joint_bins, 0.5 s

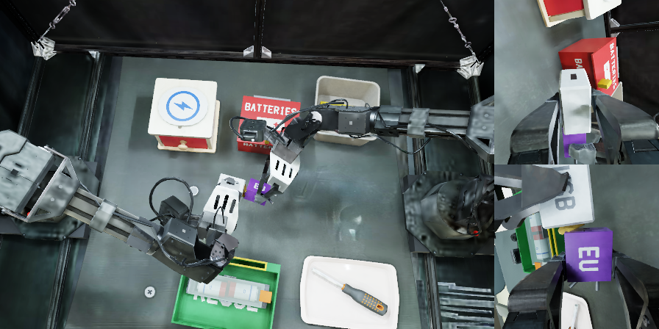R joints -18 10 21 51 50 -27, 10 -20 130, -48 46 -74, 76 -20 -62, 42. L joints -21 21 4 49 86 158, 11 49 148, 78 -5 -62, 60 -21 77, 27. Camera -182 12 923, 30 0 -95, 4 -100 1

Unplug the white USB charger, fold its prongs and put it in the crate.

129 128 127 127 128 129 104 128 128 128 128 129 128 52
